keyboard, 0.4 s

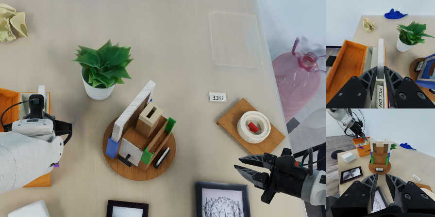R 377 938 364, -75 51 43, 49 -1 87, 19. L -119 988 464, -6 79 61, 99 -1 10, 15. Camera 1170, 17 87 47, 98 -19 0

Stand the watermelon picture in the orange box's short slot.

L> f10 x15
